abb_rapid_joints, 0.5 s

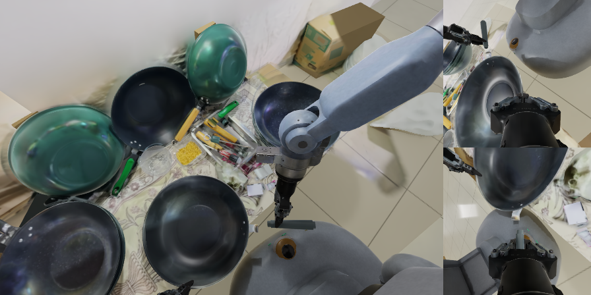R joints 21 69 -105 88 116 -40 -11, 229 -2 104, -49 34 -81, 57 -58 -58, 21. L joints 87 -25 -12 -90 41 -44 14, 221 290 73, 13 -65 -75, -70 48 -54, 3. Camera 271 168 746, 35 -22 -91, -51 -86 1
T_ROB_R: MoveAbsJ [20.7,69.4,-105.5,88.0,115.8,-39.6,-10.7], vmax, fine, tool0;
T_ROB_R: g_MoveTo 21.1;
T_ROB_L: MoveAbsJ [86.9,-25.0,-12.3,-89.5,41.5,-43.9,13.9], vmax, fine, tool0;
T_ROB_L: g_MoveTo 3.3;

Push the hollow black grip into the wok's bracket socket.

T_ROB_R: MoveAbsJ [23.1,74.4,-110.3,87.8,120.4,-35.3,-12.0], vmax, fine, tool0;
T_ROB_R: g_MoveTo 0.0;
T_ROB_L: MoveAbsJ [87.0,-25.0,-12.3,-89.6,41.5,-43.7,14.0], vmax, fine, tool0;
T_ROB_L: g_MoveTo 0.0;
